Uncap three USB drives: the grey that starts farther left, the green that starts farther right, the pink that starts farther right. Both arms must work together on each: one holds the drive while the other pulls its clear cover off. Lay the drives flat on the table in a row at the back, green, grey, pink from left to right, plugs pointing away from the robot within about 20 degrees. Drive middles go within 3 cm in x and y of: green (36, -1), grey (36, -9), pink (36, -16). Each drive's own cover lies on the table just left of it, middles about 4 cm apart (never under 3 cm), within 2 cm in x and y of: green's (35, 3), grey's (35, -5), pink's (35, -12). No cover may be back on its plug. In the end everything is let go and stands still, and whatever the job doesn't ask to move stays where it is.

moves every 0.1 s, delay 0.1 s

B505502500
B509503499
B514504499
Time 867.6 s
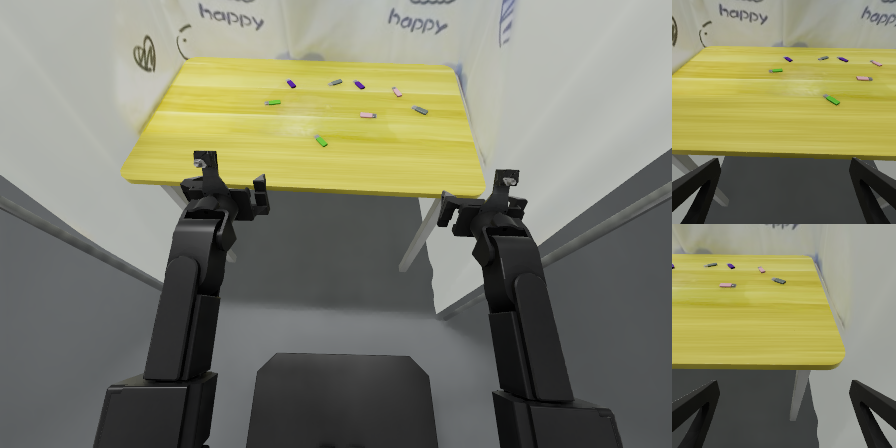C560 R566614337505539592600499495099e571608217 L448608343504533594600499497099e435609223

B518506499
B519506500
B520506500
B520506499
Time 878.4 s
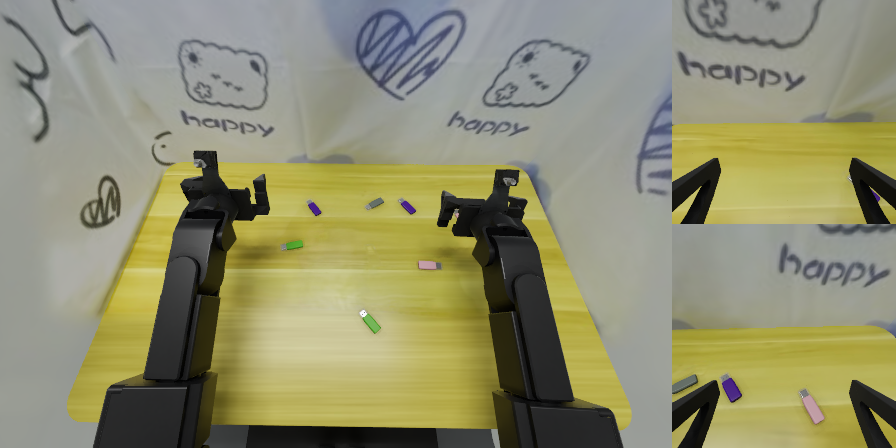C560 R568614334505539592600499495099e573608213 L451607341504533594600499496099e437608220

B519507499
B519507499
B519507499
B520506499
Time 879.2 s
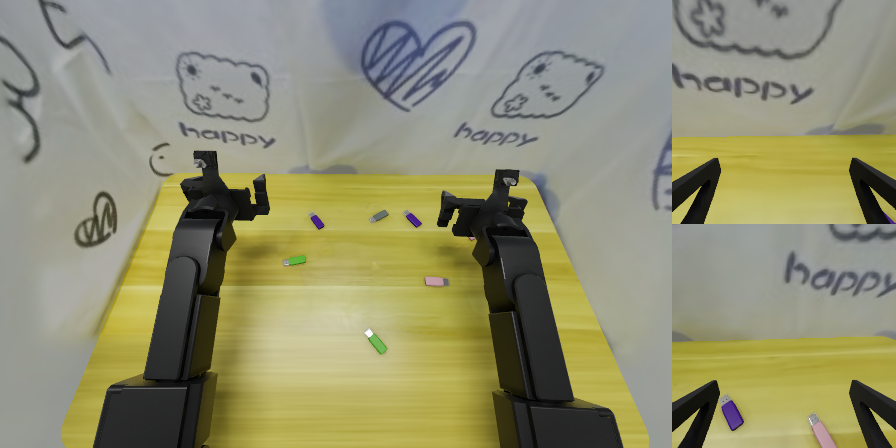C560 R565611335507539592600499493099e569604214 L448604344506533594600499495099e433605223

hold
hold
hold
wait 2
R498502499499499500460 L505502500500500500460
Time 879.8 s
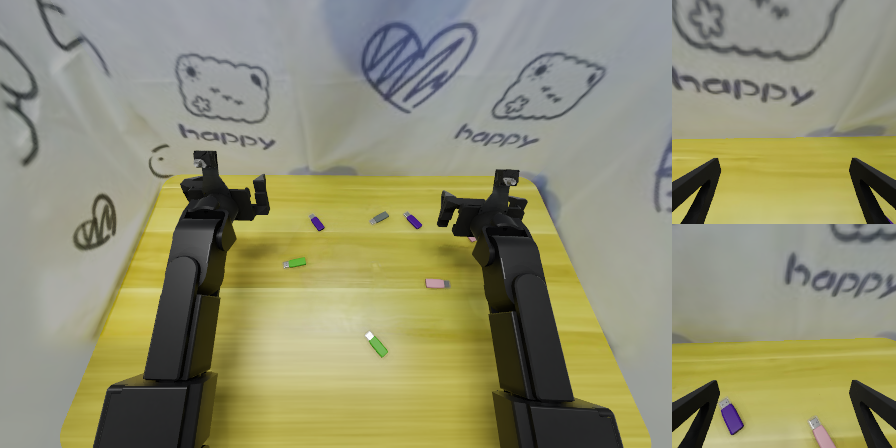C560 R567613340505539592600499495099e572607219 L450607347504533594600499496099e435608226

R496503499499497500460 L511503500500501500460
R493504499498493499464 L524508500498506501463
R492506499496490498485 L537512500496511502483
R495507498496488496500 L541515500494514502500
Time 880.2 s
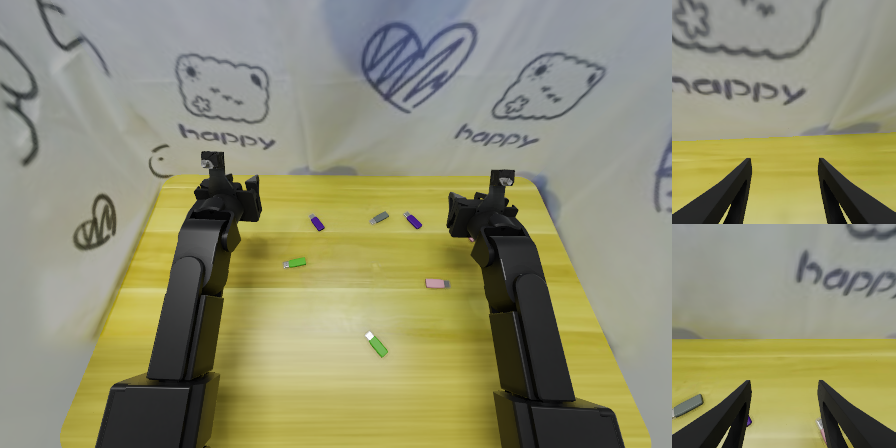C560 R563614339498541591600499503047e574607219 L456609346510535593599501489047e436608227

R496509498495487496500 L539514501494515503500
R496511498495489496500 L532510502496512503500
R496509499495488496500 L529510502496512503500
R493508500495486497500 L532513501495514503500
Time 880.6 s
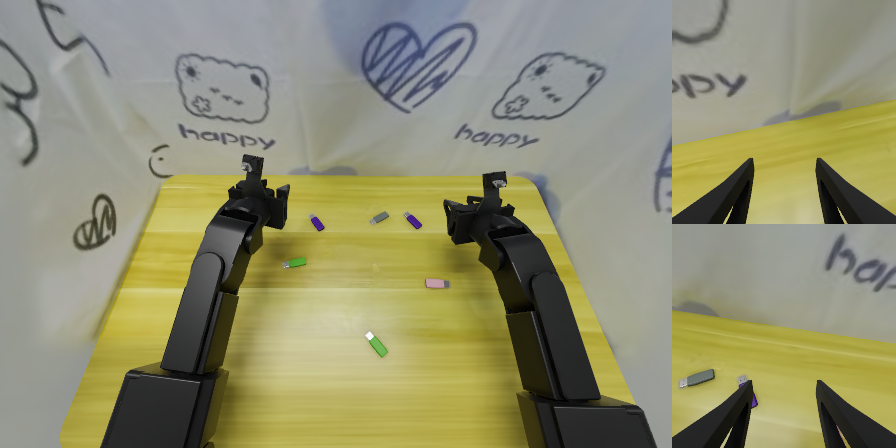C560 R561617338485546587598497518048e582605220 L469613345524541588596502473047e435608230

R498507501496488496500 L529512502496513503500
R498509500495489496500 L529512502496512503500
R494510499494487496500 L532514501494513504500
R495509500495488497500 L530512501495512503500
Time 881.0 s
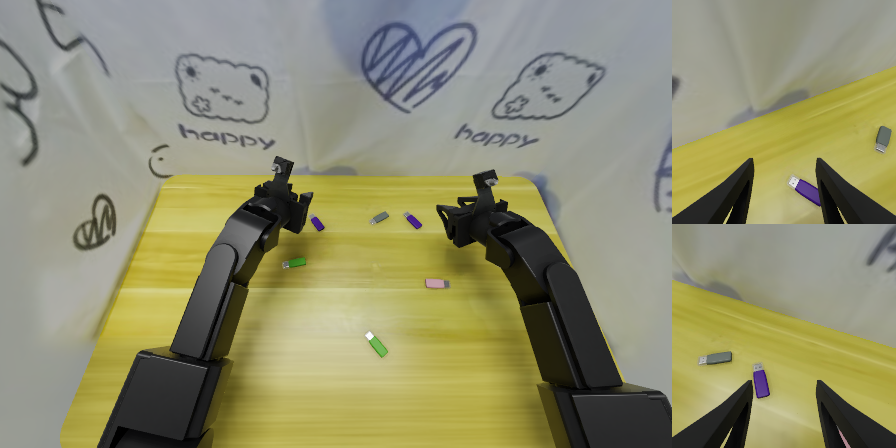C560 R556620337469553579592496539048e591601224 L484619345539549578588504453047e434607237

R498509501496488496500 L529511502496513503500
R496511499494487496500 L531515501495514504500
R498510499494489496500 L528514502495512504500
R498508501496488496500 L528514501495512503500
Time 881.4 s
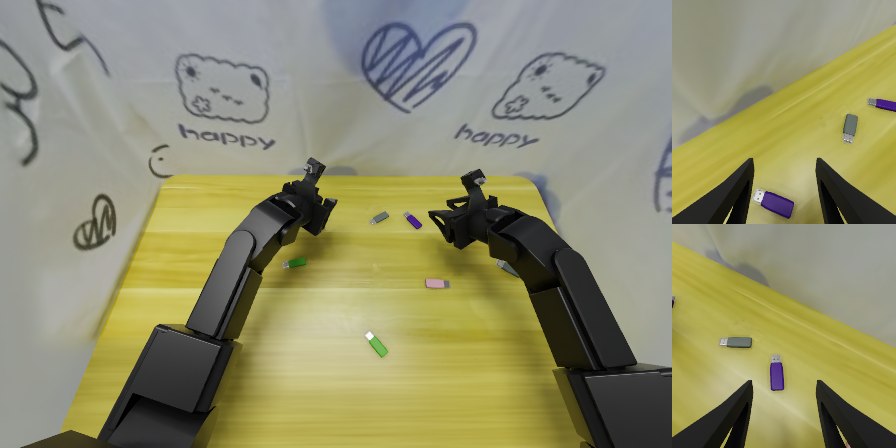C560 R553622336458559569583495555048e597598230 L496623345550555567578505438047e434606245

R496510499495486497500 L533515500495514503500
R499510500495489496500 L530515501495512503500
R501510501495490496500 L530515501495512503500
R497510498494488497500 L534515499495513502500
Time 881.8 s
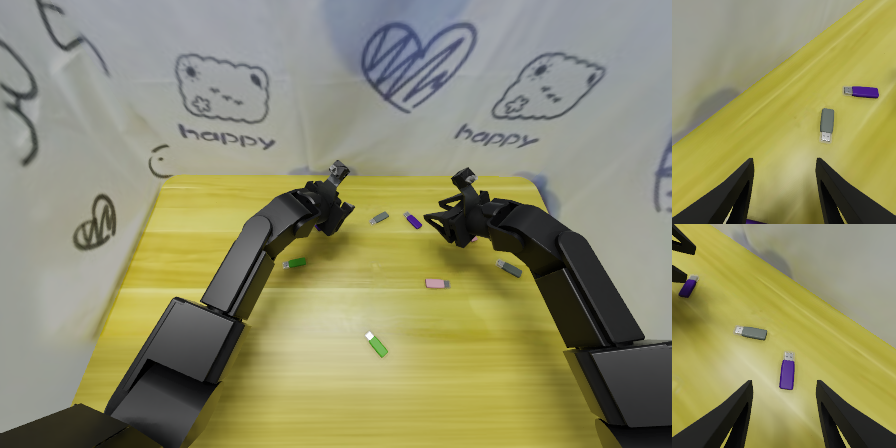C560 R550624335447563557571497570048e602595237 L506629344558561554566504425047e436605254

R500510500495490496500 L534514500495512502500
R504507502497495497500 L521508501497507501500
R503506500497496498500 L516508500497505501500
R501506499497496498500 L516510499497505501500
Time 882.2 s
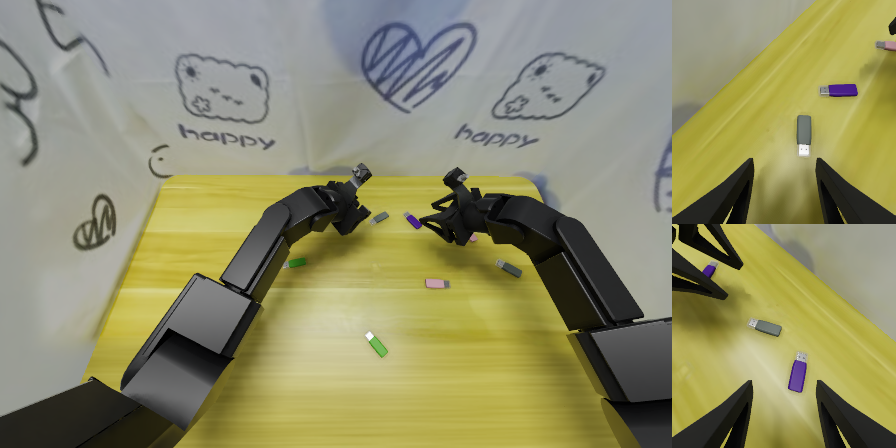C560 R548626335443567548563499578048e604593242 L515633344562565544556502417047e439603261

R503505501498496498500 L518509500498505500500
R503504501498496498500 L516507500499504500500
R505505501498498498500 L513507500499503501500
R504503501499498499500 L511505499499503501500
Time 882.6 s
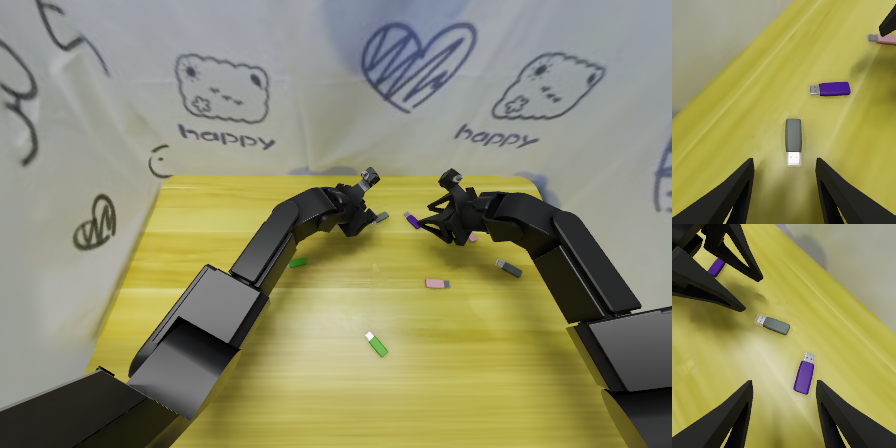C560 R547627335442569543559499581048e605592244 L519636344563567539552501415047e440602264

R502504499 L509504500
R503504500498499498500 L507505501
R502505500498498498500 L505507500
R501503501 L506506500
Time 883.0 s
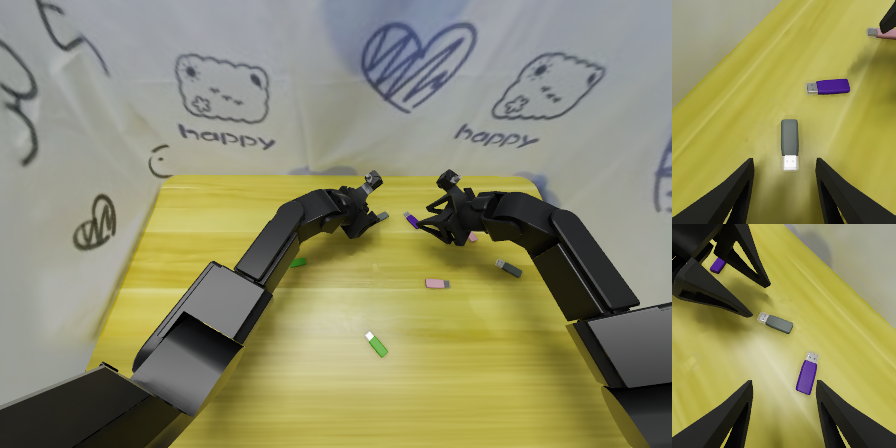C560 R546628334441570541557500582048e605592245 L520639343564567538551500414047e441602265

R503503501 L505503500
R503503500 L505500500
R504503500 L505498501
R503503500 L505498501
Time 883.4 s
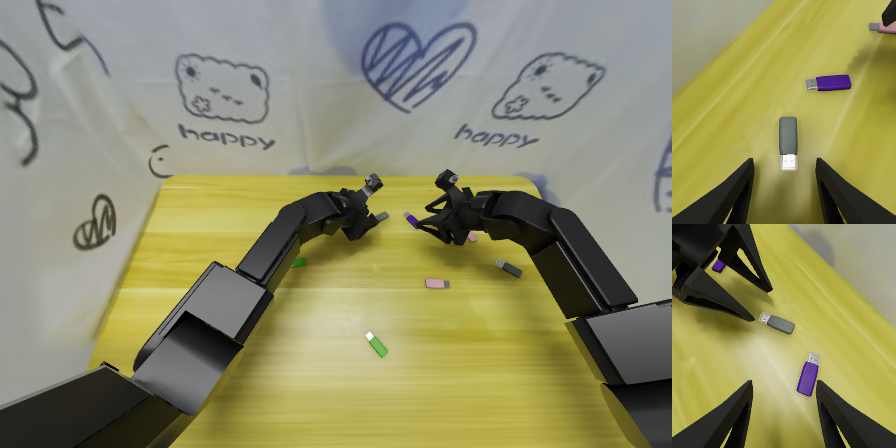C560 R546628335441570540556500583048e605591246 L520640343564567538551500414047e441602265

R503502501 L505498501
R503500501 L505498501
R503500501 L504498500
L502499500
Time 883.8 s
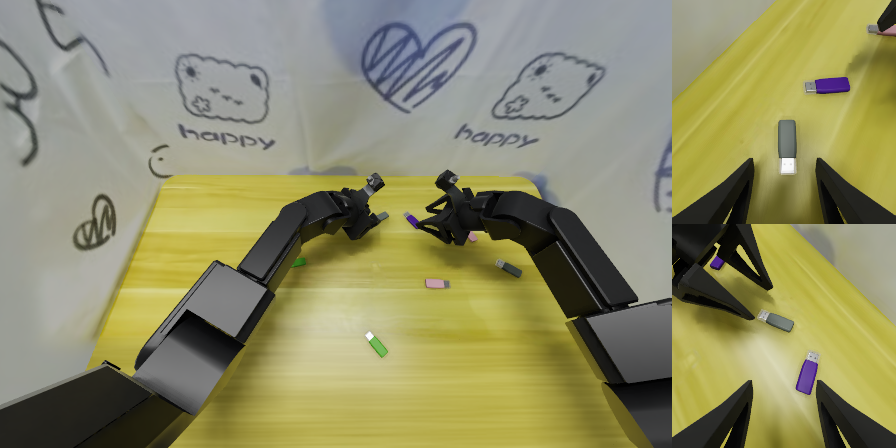C560 R547628335441570540556500583048e605591246 L521639343564567538551500414047e442602266

hold
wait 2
L501503500
L502506500
L502510499
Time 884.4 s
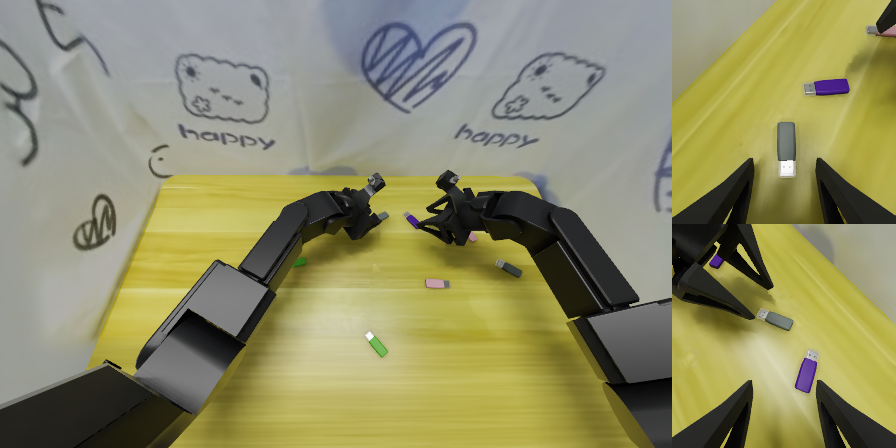C560 R547629335441571540556500583048e606591246 L522640343564567538550501414047e442602266

L501510499
L500510499
L499508500499499500500
L500507500
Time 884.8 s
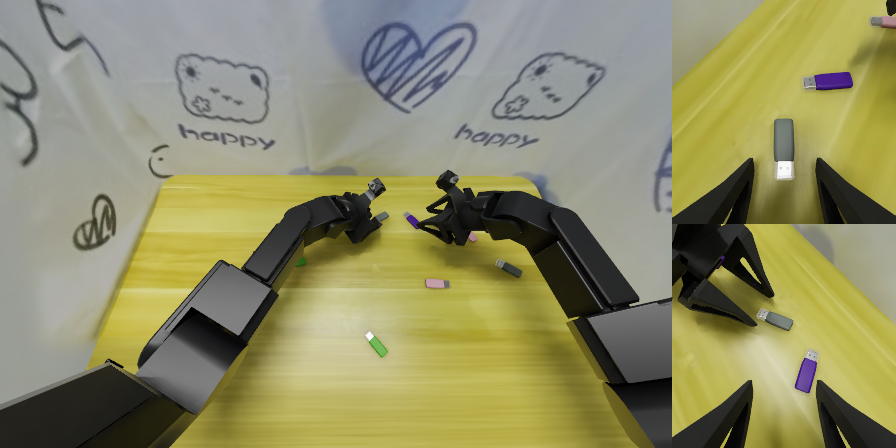C560 R547629335441570540556500583048e606591246 L522644343564567538551500414047e443602266

L500507500
L500507500
L499505500
L499503500
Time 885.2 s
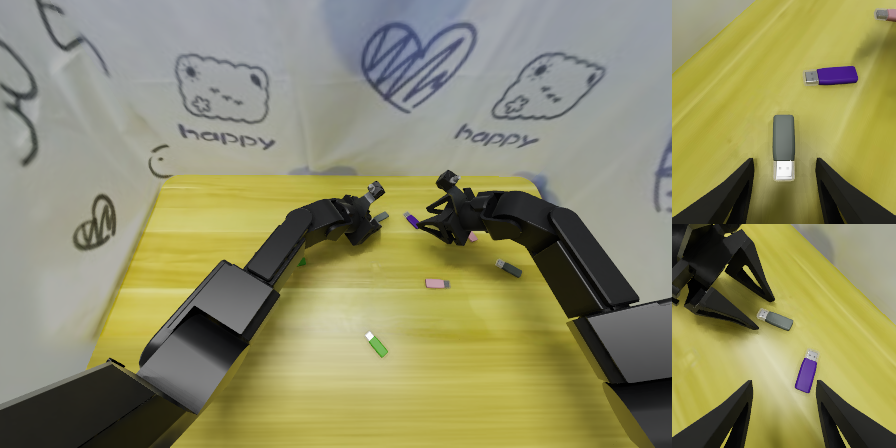C560 R547629335441570540556500583048e606591246 L522646343564567538551500414047e443602267

hold
hold
hold
hold
L500500500500500500460
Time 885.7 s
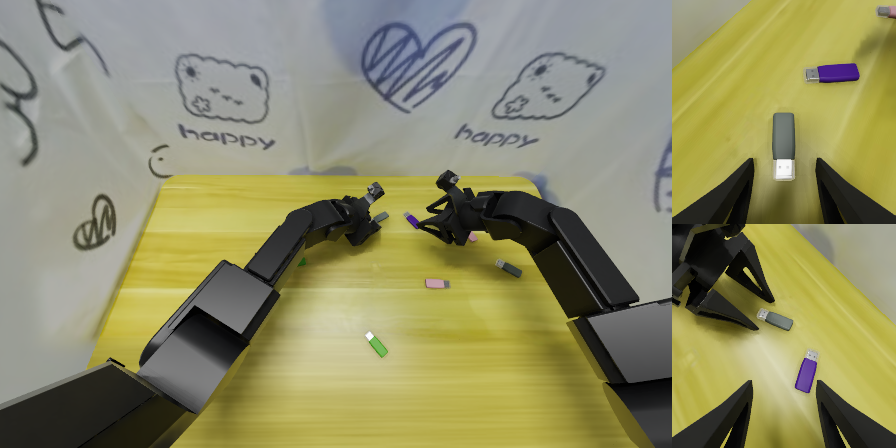C560 R547629335441570540556500583048e606591246 L522646343564567538551500414047e443602267

L500500500500500500460
L500500501500500500467
L500500501500500500486
L500500500500500500486
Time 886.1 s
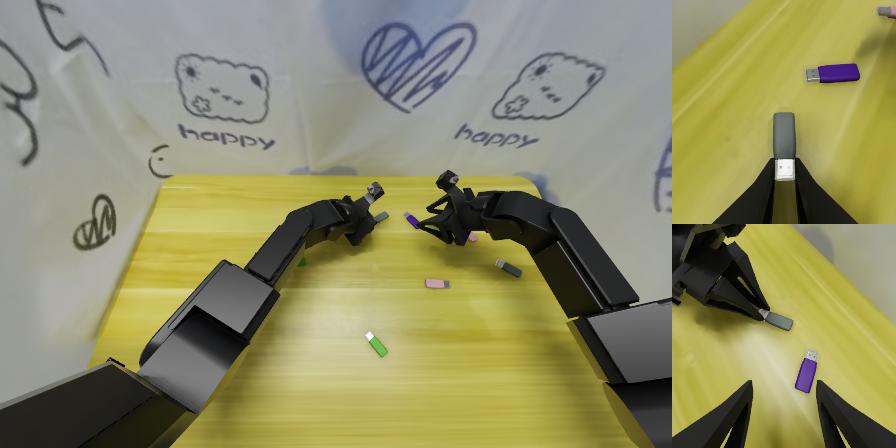C560 R547629335441570540556500583048e606591246 L522646343564567538551500414015e443602267

L500500499500500500486
L500498499
L500496499
L501490499500502500490
L501484499500503499490
L501480500501510498490
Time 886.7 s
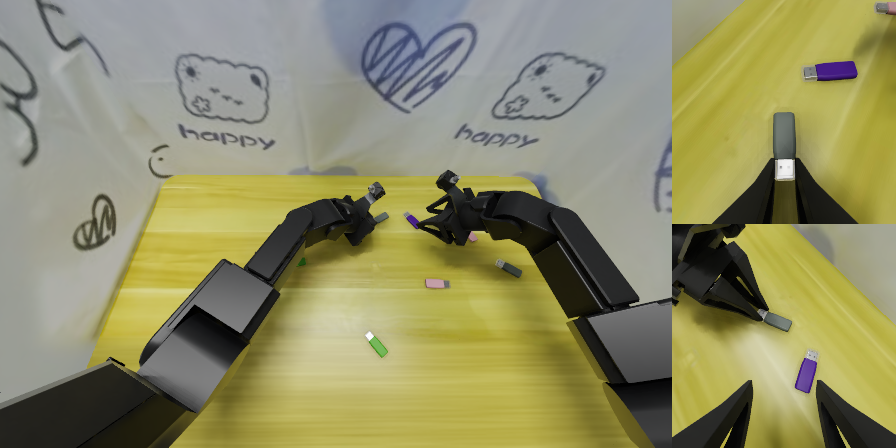C560 R547629335441570540556500583048e606591246 L523645342564568535549499413015e442601269

L499480500502516498490
L495484502502518499490
L493491498501518500490
L495497494500518501490
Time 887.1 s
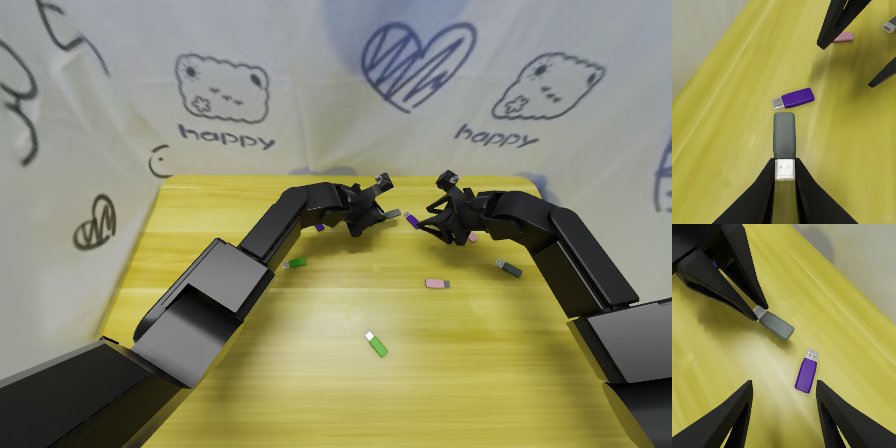C560 R547629335441570540556500583048e606591246 L527636340574564520526500403015e441597275

L498496492499518500490
R499500496500498500500 L498497493499518500490
R498501493500496500500 L497498493500518500490
R497503486500491500500 L496501493500518502490
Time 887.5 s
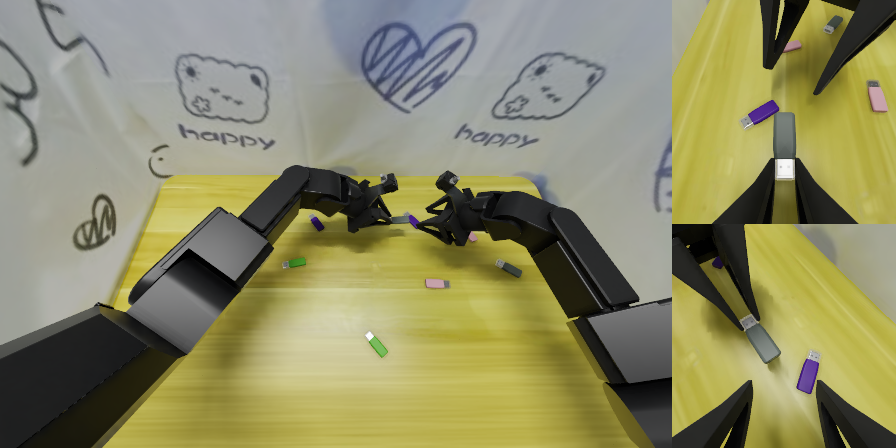C560 R546629334440570539554500584048e606590246 L530632335579561495493500400015e440589287

R496504482500488500500 L497501493500516502490
R500504488499492499500 L497501498500509501490
R497503493500493499500 L498501498499506501490
R493502494500492499500 L499502495499506501490
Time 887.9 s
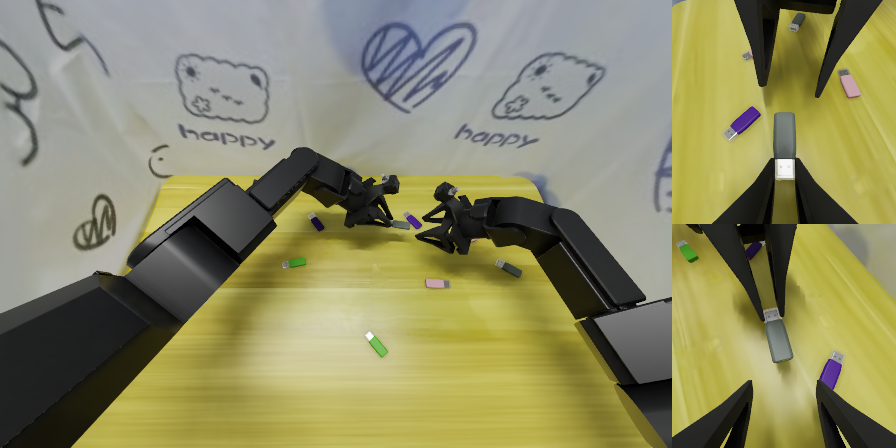C560 R544629328435570530541500591048e608589247 L529632332576562481476500403015e441583295

R492503494500493499500 L502500496500506500490
R494502495500494500500 L503498497500505499490
R494502498500497500500 L502499498500504500490
R494502502 L501500498e499492508
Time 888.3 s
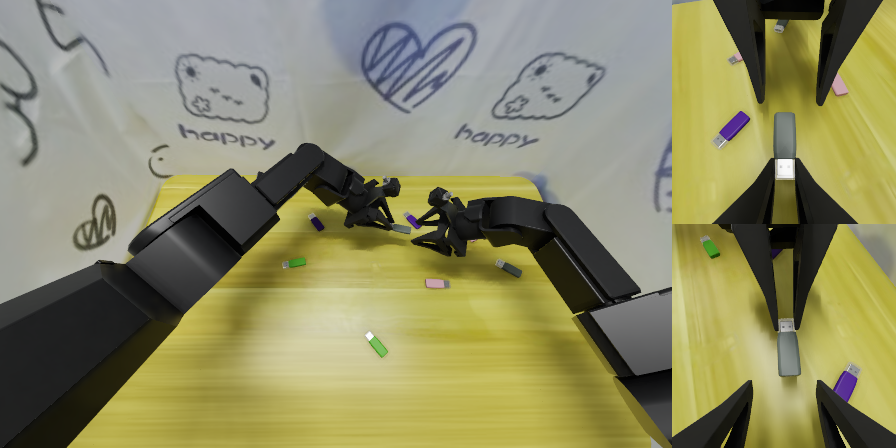C560 R541630326433570524533500594048e608588249 L530632331575562476469500405015e442580298

R491501502500499500500 L502499497500502500490e499492506
R489501502 L497501497501503501490
R490500501 L497499500
R491500500 L497500501
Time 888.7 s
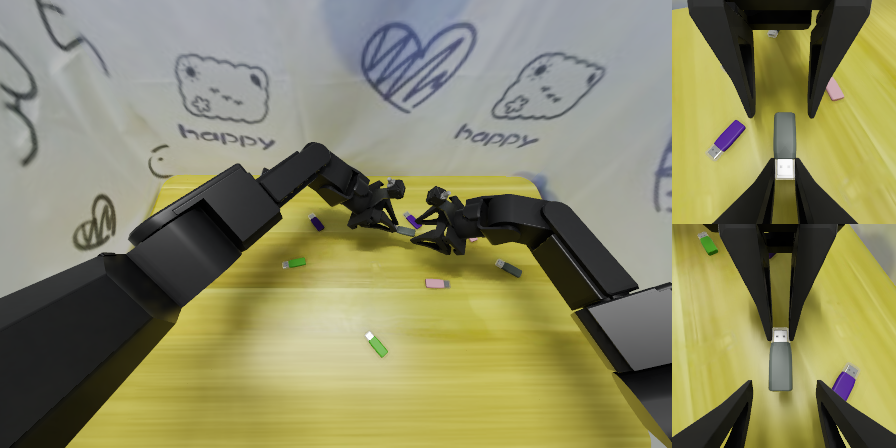C560 R541630327434571524533499594048e608588251 L532632330575561474467500406015e443578299

R491500499 L496500501
R491500499 L496500501
R491500499 L496500501
R491500499 L496501502
R494500499 L497501501
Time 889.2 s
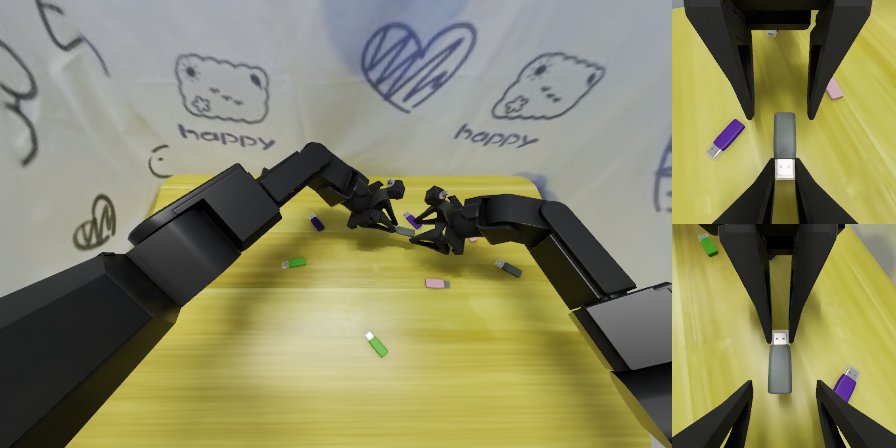C560 R540630327433570524533500594048e608588251 L531632330575561474467500406015e443578299

R497501499
hold
hold
hold
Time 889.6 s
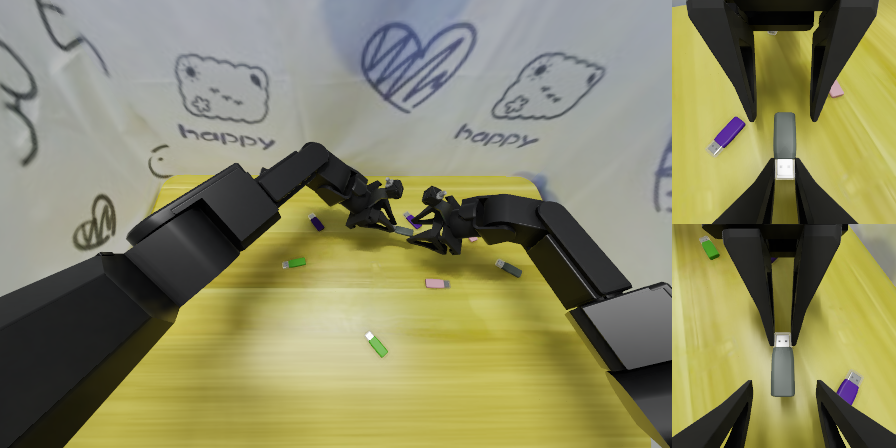C560 R539630327433570524533500594048e607589251 L531632330575561474467500406015e442578299

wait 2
R498500501
R495500502
R493502501
R493502501
R494501502
R496501502
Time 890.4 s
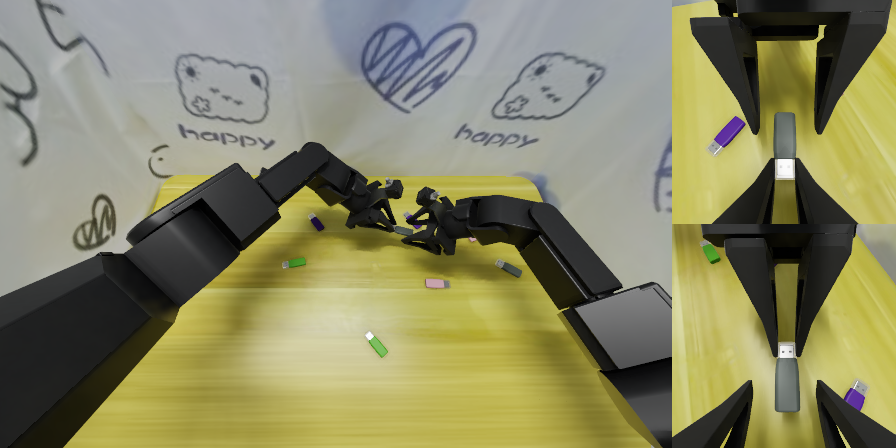C560 R536631327433570523533500595048e605590251 L531632330575561474467500406015e442578299

R497500503
R499499503
R500499503
R501499502
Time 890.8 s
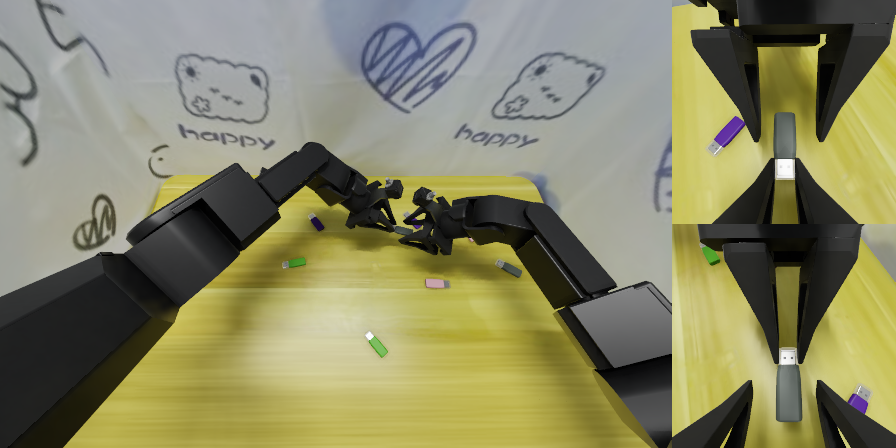C560 R535632328433570523533500595048e604590252 L531632330575561474467500406015e442578299

R501499502
R501499502
R501499502
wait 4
R500500500500500500460
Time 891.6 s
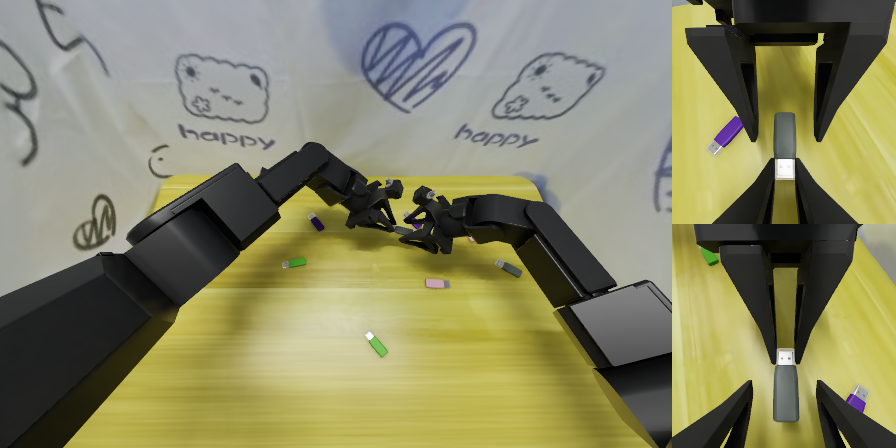C560 R535631328433570523533500595048e604590252 L531632330575561474467500406015e442578299

R500500500500500500460
R500500500500500500467
R500500500500500500483
R500500500500500500483
